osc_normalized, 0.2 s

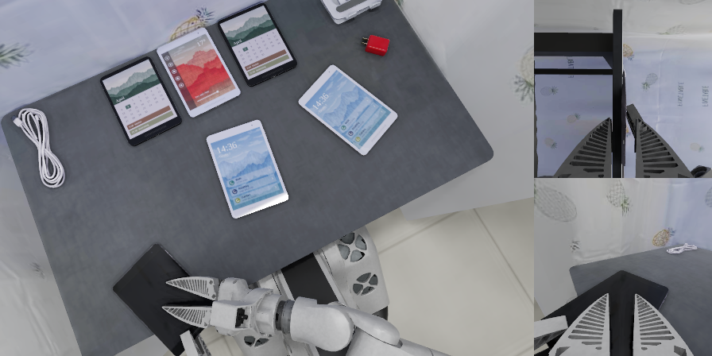R 162 271 22, 47 80 -38, 86 -50 0, 39. L 71 273 3, 100 9 0, 0 -1 100, 38. Base. Camera 169 55 774, 18 -8 -98, -41 -91 0

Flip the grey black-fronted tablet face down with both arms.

[0.006, 0.001, 0.002, 0.000, 0.000, 0.000, 0.33, 0.000, 0.010, 0.000, 0.000, 0.000, 0.000, 0.33, 0.000, 0.000, 0.000]
